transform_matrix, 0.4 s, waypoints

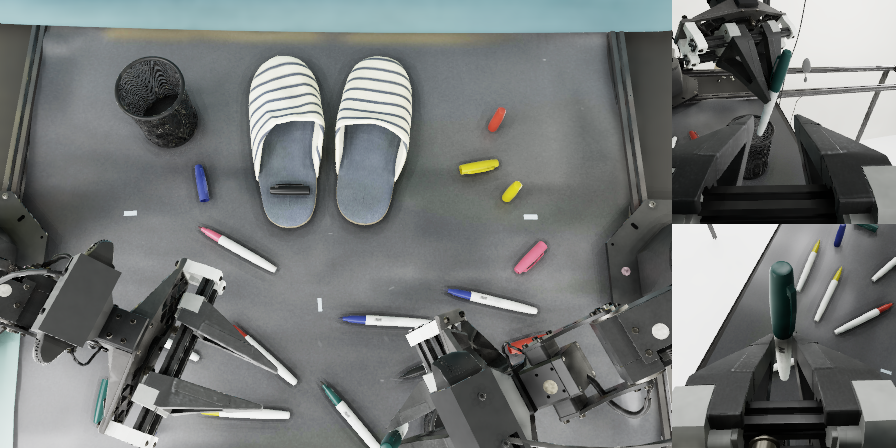R -187 -76 231, -33 70 -64, 90 43 0, 10. L -149 48 275, -32 -95 -5, -94 31 13, 27. Camera -159 -21 784, 28 1 -96, 2 -100 -1
right matrix: -0.274 0.903 -0.332 -0.187 0.576 0.430 0.695 -0.076 0.770 0.000 -0.638 0.231; gripper: 0.010
left matrix: 0.110 -0.942 -0.317 -0.149 -0.087 0.309 -0.947 0.048 0.990 0.132 -0.048 0.275; gripper: 0.027

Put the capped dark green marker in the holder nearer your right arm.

right matrix: -0.371 0.863 -0.343 -0.201 0.640 0.506 0.578 -0.126 0.672 -0.005 -0.740 0.211; gripper: 0.000
left matrix: 0.242 -0.925 -0.291 -0.136 -0.215 0.242 -0.946 0.064 0.946 0.292 -0.141 0.266; gripper: 0.032
